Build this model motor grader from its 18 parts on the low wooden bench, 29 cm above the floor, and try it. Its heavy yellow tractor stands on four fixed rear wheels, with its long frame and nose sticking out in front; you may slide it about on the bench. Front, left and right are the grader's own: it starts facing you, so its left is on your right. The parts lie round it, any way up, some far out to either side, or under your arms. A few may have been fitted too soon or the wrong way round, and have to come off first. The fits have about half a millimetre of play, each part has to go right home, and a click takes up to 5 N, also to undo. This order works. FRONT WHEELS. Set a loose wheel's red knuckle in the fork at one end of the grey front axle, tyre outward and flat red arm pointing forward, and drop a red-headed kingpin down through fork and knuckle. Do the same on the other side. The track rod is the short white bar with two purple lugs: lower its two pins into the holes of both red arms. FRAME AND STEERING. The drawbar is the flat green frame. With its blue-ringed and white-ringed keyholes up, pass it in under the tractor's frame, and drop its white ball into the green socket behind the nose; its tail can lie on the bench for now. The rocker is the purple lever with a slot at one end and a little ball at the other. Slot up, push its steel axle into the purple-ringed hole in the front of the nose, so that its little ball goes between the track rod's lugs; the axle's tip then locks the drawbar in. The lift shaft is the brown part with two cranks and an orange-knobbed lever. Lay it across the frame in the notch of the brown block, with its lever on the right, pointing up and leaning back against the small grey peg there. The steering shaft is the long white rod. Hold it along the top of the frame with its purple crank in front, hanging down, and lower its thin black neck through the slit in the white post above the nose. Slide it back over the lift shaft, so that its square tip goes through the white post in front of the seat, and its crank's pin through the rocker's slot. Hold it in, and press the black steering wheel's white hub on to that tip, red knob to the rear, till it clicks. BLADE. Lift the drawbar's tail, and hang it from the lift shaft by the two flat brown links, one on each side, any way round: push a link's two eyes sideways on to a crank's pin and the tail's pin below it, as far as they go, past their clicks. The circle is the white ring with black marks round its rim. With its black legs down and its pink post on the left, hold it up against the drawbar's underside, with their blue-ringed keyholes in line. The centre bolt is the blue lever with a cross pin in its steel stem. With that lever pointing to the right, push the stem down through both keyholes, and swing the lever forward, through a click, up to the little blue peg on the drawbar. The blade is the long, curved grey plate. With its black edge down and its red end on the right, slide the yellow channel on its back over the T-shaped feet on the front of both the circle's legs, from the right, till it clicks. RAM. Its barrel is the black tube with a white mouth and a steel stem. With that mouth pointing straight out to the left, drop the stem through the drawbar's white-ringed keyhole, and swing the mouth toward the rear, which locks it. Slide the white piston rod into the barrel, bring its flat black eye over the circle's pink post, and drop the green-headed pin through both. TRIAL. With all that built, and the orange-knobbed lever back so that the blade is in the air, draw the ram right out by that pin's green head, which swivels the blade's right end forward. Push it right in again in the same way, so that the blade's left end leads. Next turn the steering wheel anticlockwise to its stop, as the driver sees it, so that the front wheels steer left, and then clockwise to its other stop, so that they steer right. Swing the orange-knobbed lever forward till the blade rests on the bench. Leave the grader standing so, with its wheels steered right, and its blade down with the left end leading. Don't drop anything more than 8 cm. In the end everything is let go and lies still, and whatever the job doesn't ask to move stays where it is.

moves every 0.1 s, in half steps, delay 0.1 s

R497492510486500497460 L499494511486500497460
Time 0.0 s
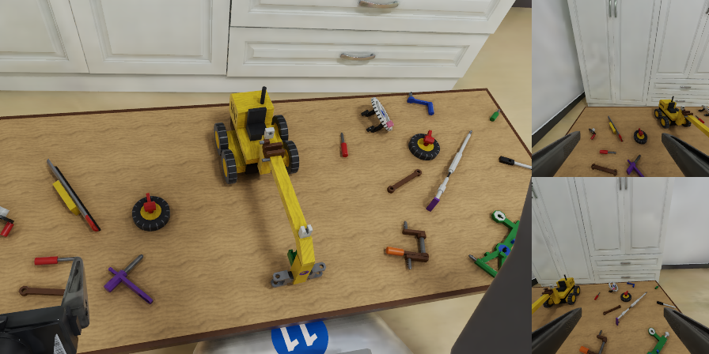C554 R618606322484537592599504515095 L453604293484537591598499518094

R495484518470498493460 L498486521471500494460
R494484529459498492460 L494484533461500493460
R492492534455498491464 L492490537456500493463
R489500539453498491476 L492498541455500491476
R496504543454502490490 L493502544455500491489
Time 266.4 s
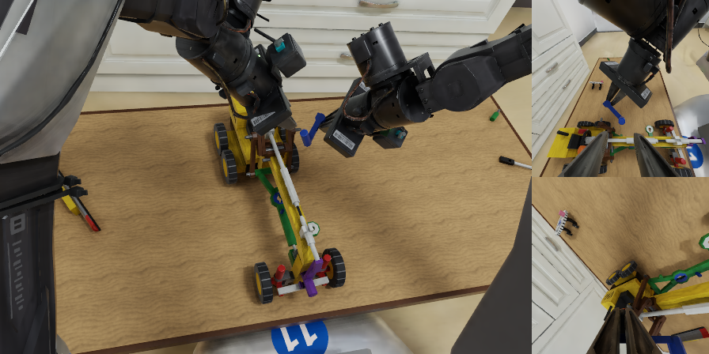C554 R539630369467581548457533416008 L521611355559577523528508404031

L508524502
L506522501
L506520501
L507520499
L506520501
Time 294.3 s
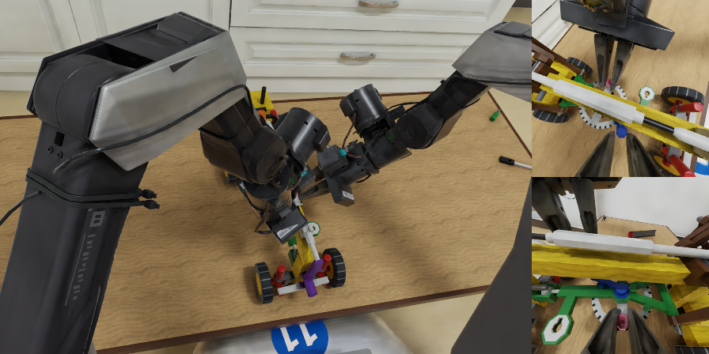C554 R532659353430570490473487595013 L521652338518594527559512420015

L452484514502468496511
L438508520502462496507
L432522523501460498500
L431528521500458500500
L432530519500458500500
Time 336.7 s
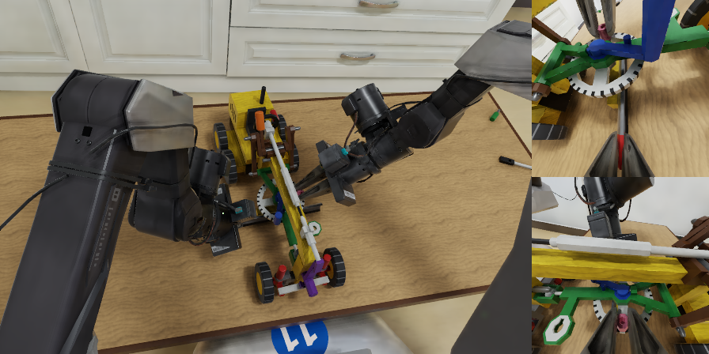C554 R532659353429570489474488596013 L508675348544580542526533409006

R496502500 L518498505504504497495
R497502501502500501490 L514498503
R500502500503500499490 L508500502502502501495
L508500502
L510500503
R496500500 L510500503
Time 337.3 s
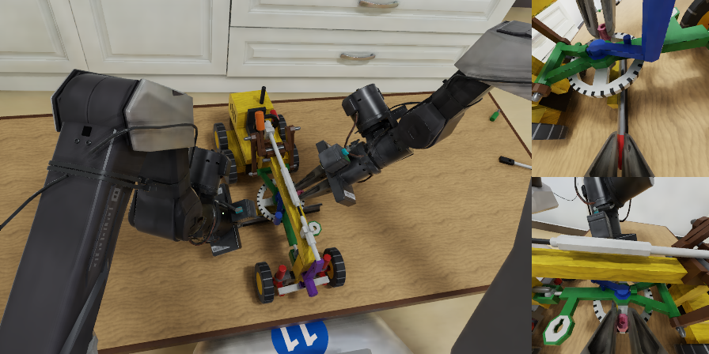C554 R532659353429570489474488596013 L508674348543580542526534409006

R496500500 L510500503
L510500503
L510500503
L510500503
L510500503
L510500503
L510500503
L510500503
L510500503
L510500503
L510500503
R496502498 L514500507
R492502498 L519498512504502502495
R490502497499500502490 L523498512504504500495
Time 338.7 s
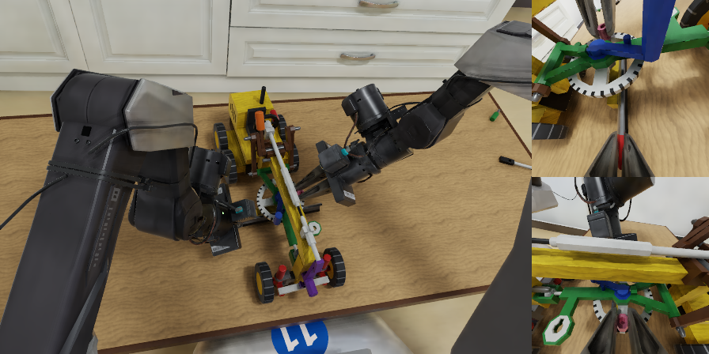C554 R532659353429570490474488596013 L508674348543580542526533409006

R487502498 L527500509505504496495
R487502498 L530500511504504493495
R486502497500498504490 L533498510505504491495
R486502497 L533498510506506492495
R486504497 L533498510506506492495
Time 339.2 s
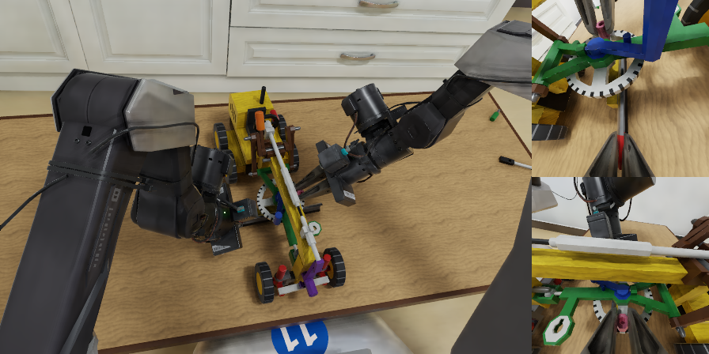C554 R532659353430570490474488596013 L508675348542581541525533409006

R489502499 L527498509505504494495
R493502501501498503490 L520498508505504496495
R495502502 L518498509504504497495
R497502501 L514500507504502497495
R501502503502500501490 L508500506504502500495
L510500507
L510500507
L510500507
L510500507
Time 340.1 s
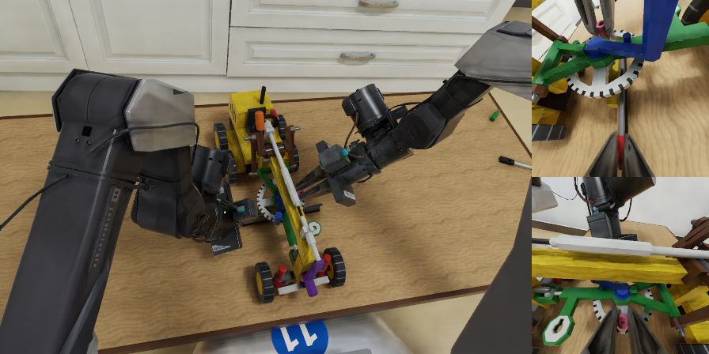C554 R532659353429570490474488596013 L508675348541581541525533409006

L510500507
L510500507
L510500507
L510500507
L510500507
L510500507
L510500507
L510500507
L510500507
R496502498498498504490 L507498504502500501495
R496504500497496505490 L506496501498498504495
R496504500495494509490 L504496497497496505495
R496504500495494509490 L503496499497496505495
R498502499494496508490 L503496499497496505495
R500502500495496506490 L502496501497496505495
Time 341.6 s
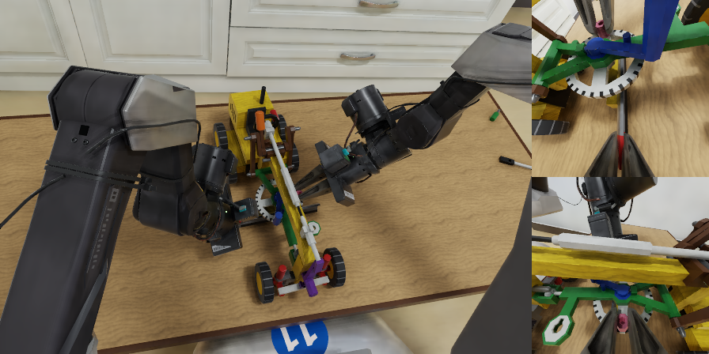C554 R531659353427567487471488595013 L507674347537584540526533409006

R500502500494496508490 L499496502497494505495
R500502500494496508490 L499496502497494505495
R502502501495498504490 L501498503
L502500505
L504502506
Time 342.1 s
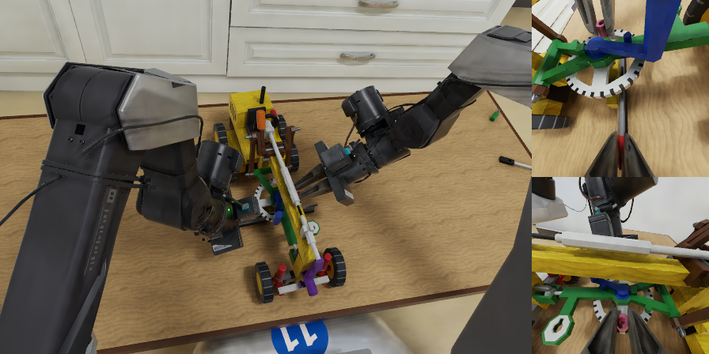C554 R531659353424563483469488594013 L506673346532586539527531409006

L504502506
L504502506
L504502506
L502502505
L502502505
L503502504
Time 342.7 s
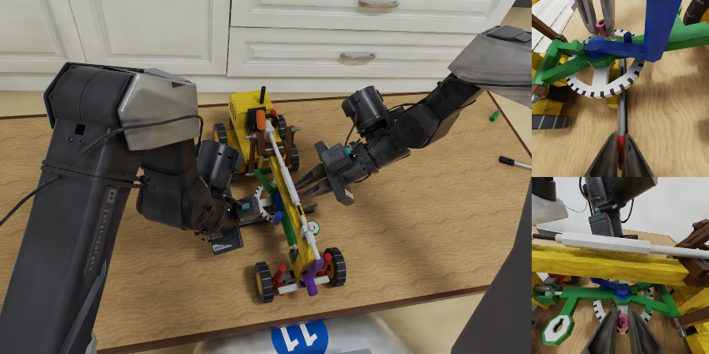C554 R531659353424562483469489594013 L506673346532586539527531409006

L503502504
L503502504
L503502504
L503502504
R499502497 L512498506502500496495
R497504492 L520492508505502494495
R497506489501498498490 L524490510506502492495
R495508488 L529488510505504491495
R496508487 L532486512505504489495
R496510487499498497490 L536484514505504489495
R494510486 L540482514508504488495
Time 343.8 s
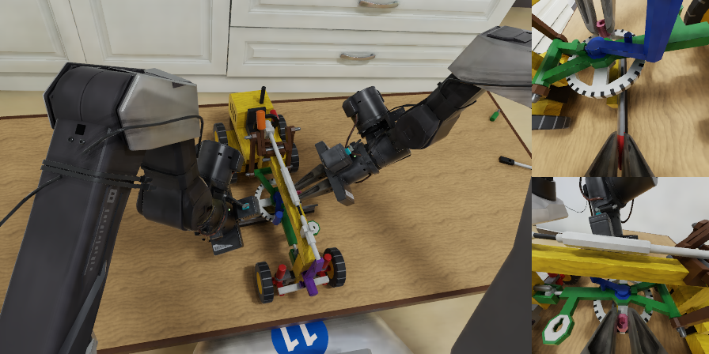C554 R531659353423562483469488594013 L506673346532586539527531409006

R495510484 L542480515509506487495
R495512484497496496490 L545480514509506487495
R497514485 L546480515507506486495
R496512487 L545482514506506488495
R496512487 L540484514505506489495
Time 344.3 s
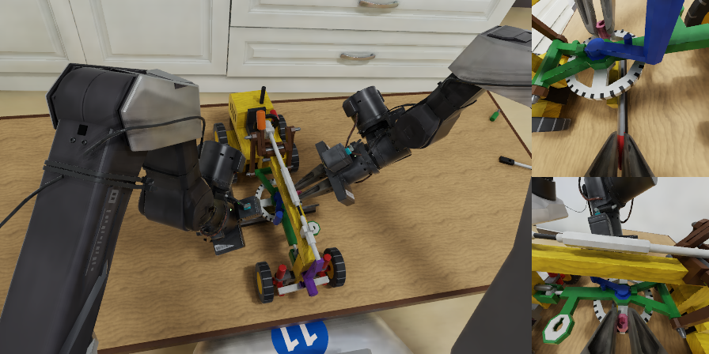C554 R531659353424562483469489595013 L507673346532586539527532409006

R496510487 L540484514507504490495
R495510488 L540486514507504490495
R496508491500498500490 L537488512506504492495
R496504494 L533490510505504491495
R496504494 L527492509504504493495
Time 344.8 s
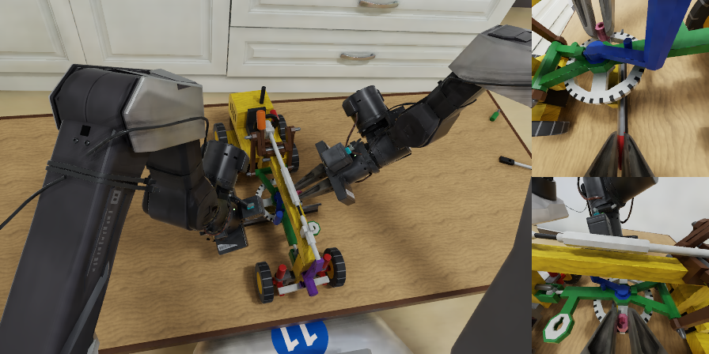C554 R531659353424563482469489594013 L508673346531586539527532409006

R494500495500500500490 L522494509503502495495
R494500495 L517498506
R494498495502498501490 L514500503502502496495
R493498496 L513500502
R495496497 L507502499501502498495
R494494499501500503490 L504506497498500499495
R494494499 L504506497
R495496497 L505504498
R495496497 L504504500
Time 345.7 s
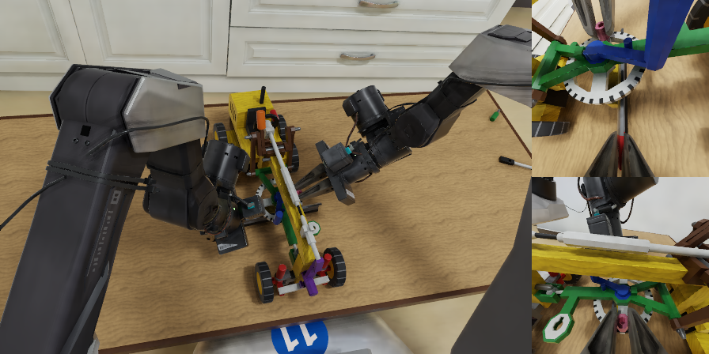C554 R531659353424563483469489594013 L508673347531586539527531409006

R494494499 L504504500
R494496499 L504504500
R496496498 L504504500
R496496498 L504504500
R496498498 L504504500
L504504500
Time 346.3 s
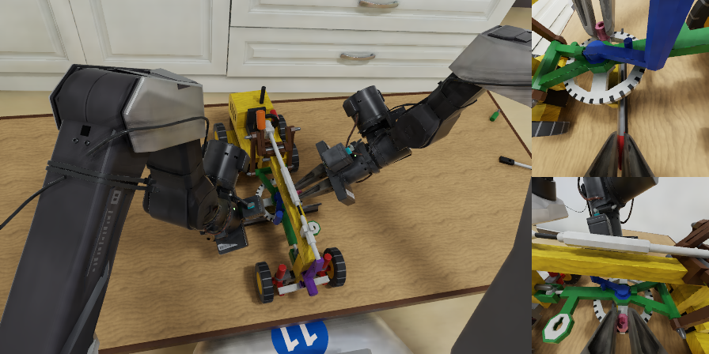C554 R531659353424562483469488594013 L508673347531587539527531409006

L504504500
L504504500
L504504500
L504504500
R501502498 L513500505502502496495
R502506496501500498490 L519496507503502495495
R503508495 L523494507504502493495
R502508492 L528492507504502493495
R500510491497498496490 L531490509505504491495
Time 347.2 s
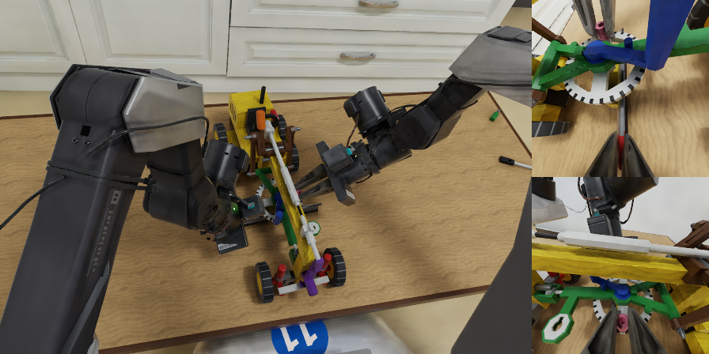C554 R531659353423562484470488595013 L508673347531587539527531409006

R500510491 L531490509505504491495
R501512489 L537488510505504489495
R500512487 L541488512505506489495
R500512487 L541488512505506489495
R499512488 L539488511507506490495
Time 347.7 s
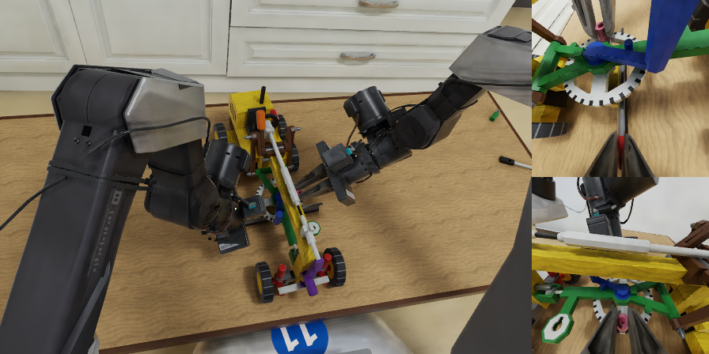C554 R531659353423562484470488595013 L508673347531587539528531409006

R499512488 L536488509507504490495
R500512487 L536488509505504489495
R500512487 L535488511505506489495
R499512488 L533486510505506489495
R499512488 L535486511505506489495
R500512487 L533488510505504489495
R499512488 L533486510505504489495
R499512488 L533488510505506489495
R500512487 L533488510505506489495
R499512488 L533486510505504489495
R499512488 L533486510505504489495
R500508491 L526492507505504491495
R502506492 L521494504503502495495
R501504494499500497490 L517496502
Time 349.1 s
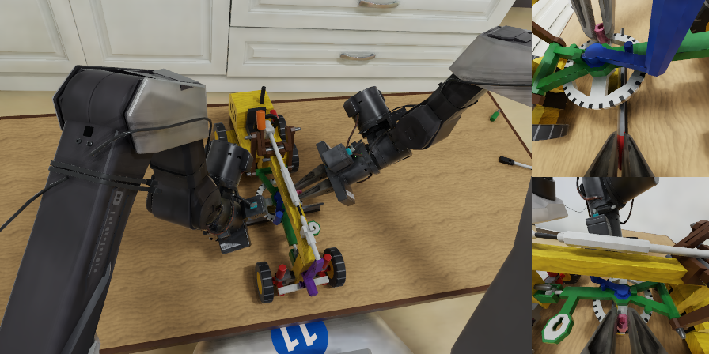C554 R531659353423562483470488595013 L509673347531586539528532409006

R502502496 L514498503
R501500498500500500490 L509502500499500497514
R503500499 L505504498498500499511
L507504499499502497508
L508506493
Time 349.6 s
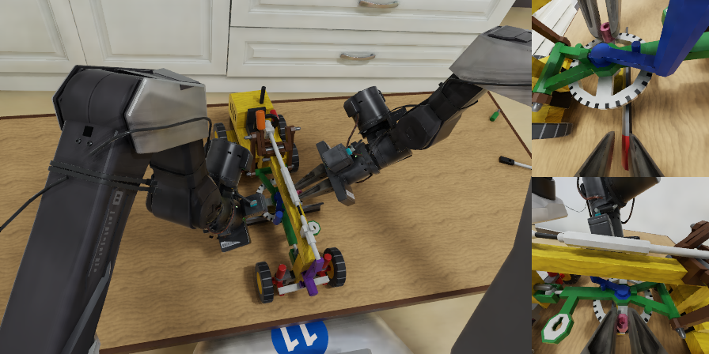C554 R531659353423562484470487595013 L509673348530586541529533410016

L508506493
L506506492496502498500
L505508491
L506508492
L506506492
L505506494
L505506494
L507506495
L506506496
L506506496
L505506494
L506506492
L505506494
L505506494
L505506494
L505506494
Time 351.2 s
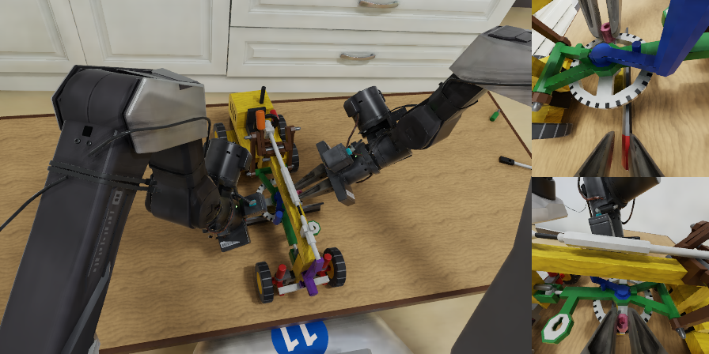C554 R531659353423562484470488595013 L509673348531586541529532410016

L505506494
L509504491
L513502489
L514502491
L514500491
L506484483501504498500
L501466476
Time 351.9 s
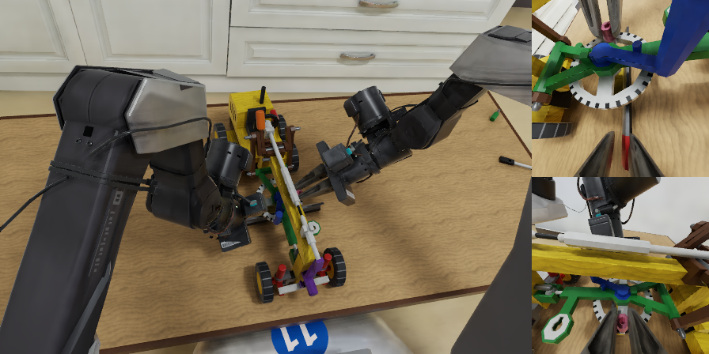C554 R531659353423562484470488595013 L509673348530586541530533410016

L485460477498506499519
L480452490499508497519
L460470500497508501512
L450486506495508504500
L441498510495508506500
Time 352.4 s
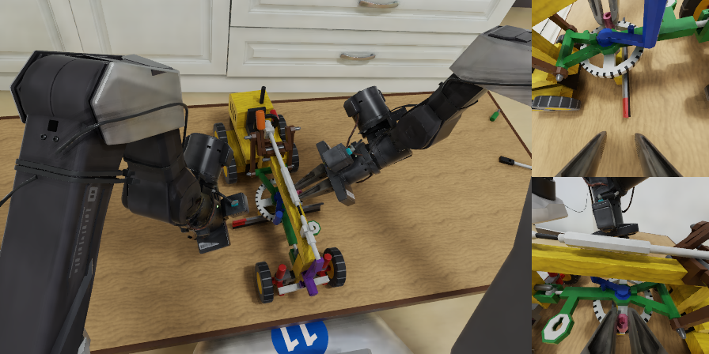C554 R531659353423562484470488595013 L500669344525589538526532409034

L470496507497506501500
L469494509498504499500
L461496502495508502500
L443498502494508504500
L470492507
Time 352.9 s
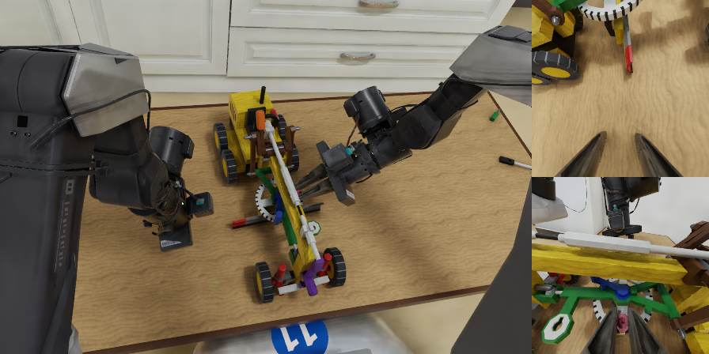C554 R531659353423562484470488595013 L482672343517594530519527406034

L468492501498504499500
L461492498496508500500
L444494496492506503500
L468492501
L469490500497504496500
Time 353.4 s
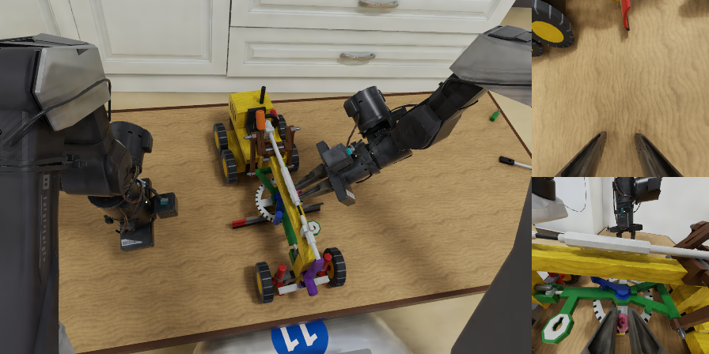C554 R531659353423562484470488595013 L468673342512597523516521404034

L462490492495508497500
L443490489494506499500
L468490497
L469488495497502496500
L462488487496506495500
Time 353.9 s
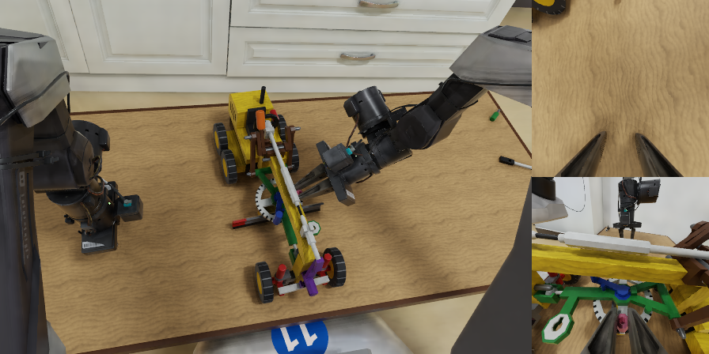C554 R531659353423562484470488595013 L455673338509598516513515402034

L446488483495504497500
L467490494
L471490492498502495500
L466490483496506491500
L448490474494504495500
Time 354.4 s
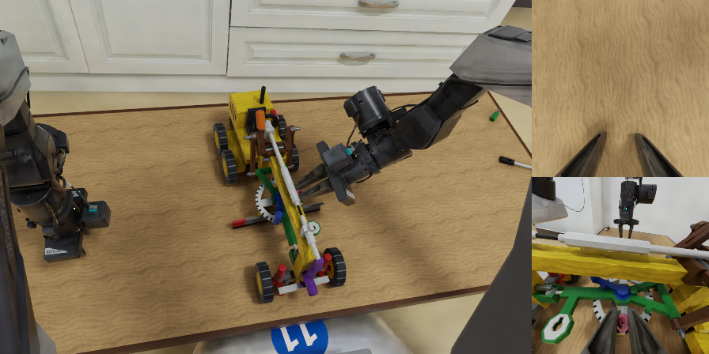C554 R531659353423562484470488595013 L442673332509599509510508401034

L468492488
L472492485499500493500
L467490476498504490500
L452490466496502491500
L471492483499500493500
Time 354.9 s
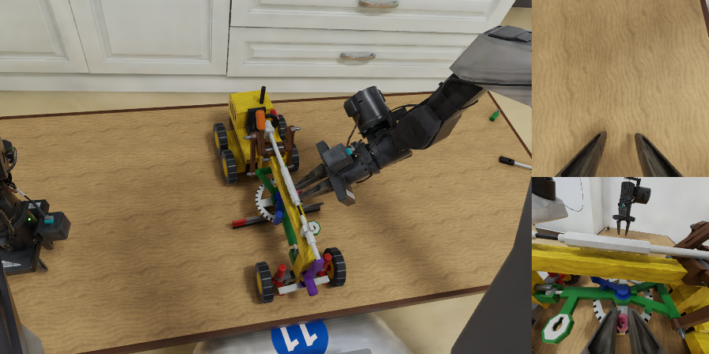C554 R531659353423562484470488595013 L430671324510599502508501400034

L472492484499500493500
L469490473500502491500
L456490464500500491500
L472492479502498492500
L475492478503498490500
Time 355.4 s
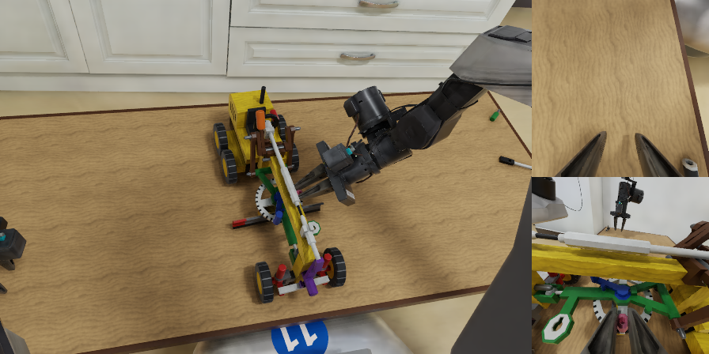C554 R531659353423562484470488595013 L419670314513599497509496400034

L473490470504502488500
L458490458503498490500
L473494477504498493500
L477492475506496492500
L478488468507500490500
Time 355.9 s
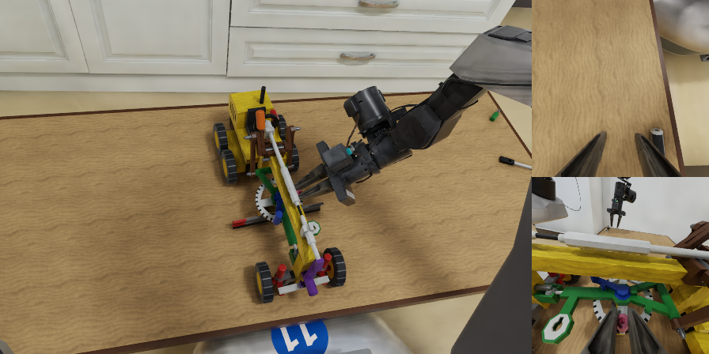C554 R531659353423562484470488595013 L410668304518598496509494401034

L471488460506496492500
L477490475506496492500
L487498482508496493500
L491504486510498494500
L497506487508500493500
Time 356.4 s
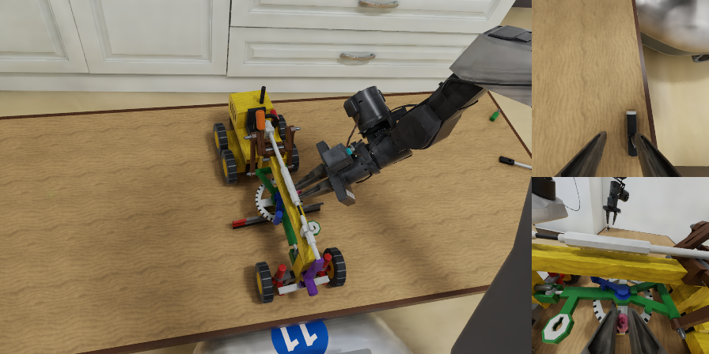C554 R531659353423562484470488595013 L403667294522597498512495401034

L499506493507500495500
L503506499507500495500
L503504504509500496500
L503502504509502496500
L503502504509502496500
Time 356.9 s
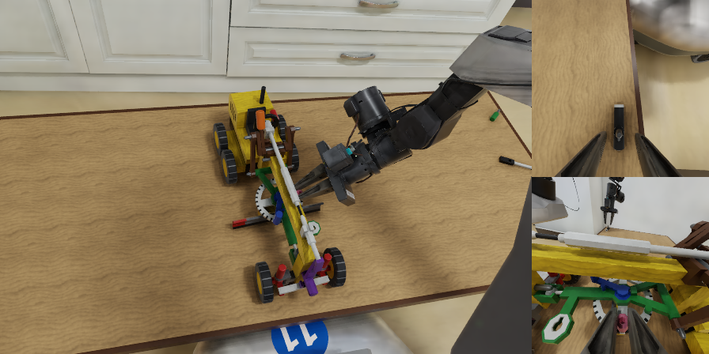C554 R531659353423562484470488595013 L401668289524597500513496401034

L502502505507500495500
L504502509506500496500
L506500514508502497500
L506500519507504499500
L506500519507504499500
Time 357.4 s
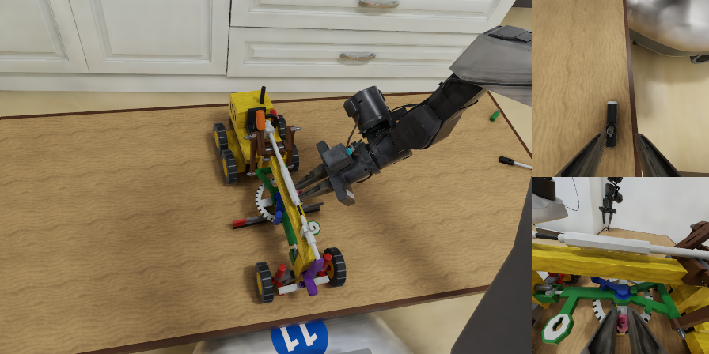C554 R531659353423562484470488595013 L401669286526597501514497401034

L507498522507504499500
L507498522508504497500
L507500517
L503500511
L504500506
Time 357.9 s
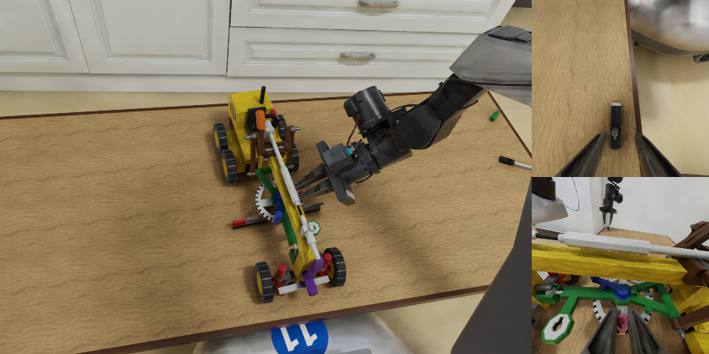C554 R531659353423562484470488595013 L401669288526596503513499401034

hold
hold
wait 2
L503512504
L506522505
L508526506
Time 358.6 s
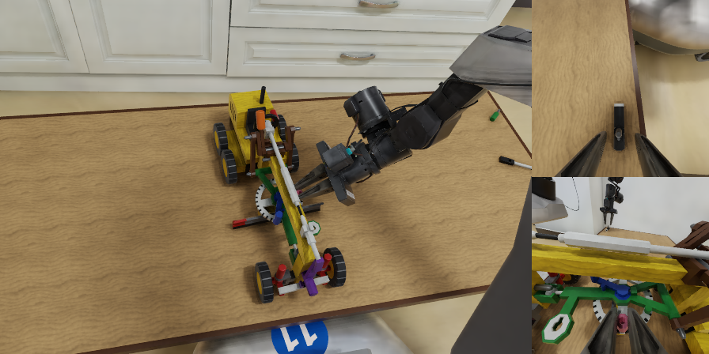C554 R531659353423562484470488595013 L401670289526597504512501401034

L513526502498498499500
L509522500
L510520498
L508518497
L508518497
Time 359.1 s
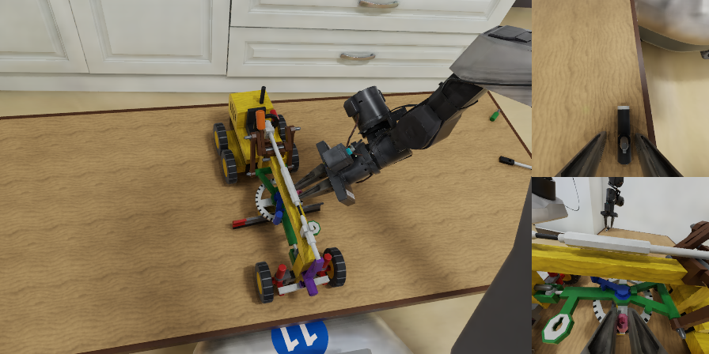C554 R531659353423562484470488595013 L402674291525597504512501401034

L506514496
L506512496
L505508496498498499466
L505504496498498499466
L503502495498498499478
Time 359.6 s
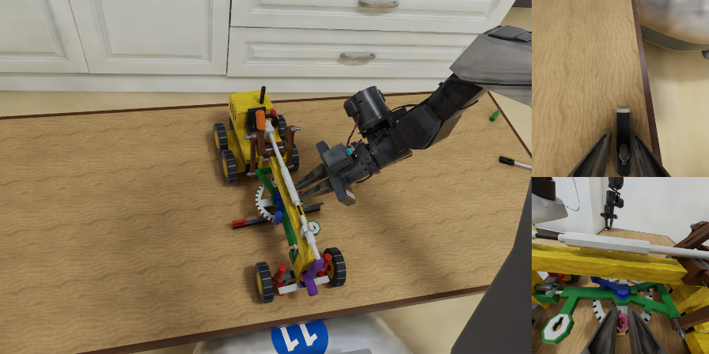C554 R531659353423562484470488595013 L403676291525597504513501401018

L502502496498498499486
L502502496498498499486
L502502496498500499486
L502502496
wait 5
R500500500500500500514 L508476511501496498490
R500500500502500501510 L516448522502490496490
